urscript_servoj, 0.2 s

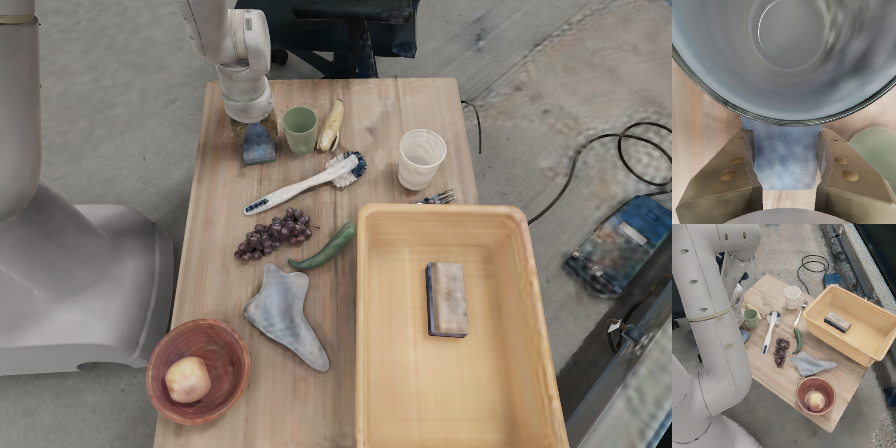R joints 56 35 15 122 -20 24 -8, 424 196 15, 0 0 -100, 99 12 0, 68. Camera 549 -411 784, 3 45 -89, 100 -6 1
servoj([0.9784, 0.6185, 0.2571, 2.1255, -0.3543, 0.4253, -0.1385])
rq_move(140)

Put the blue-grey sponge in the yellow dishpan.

servoj([0.9632, 0.5873, 0.2652, 2.1344, -0.3330, 0.4470, -0.1644])
rq_move(210)
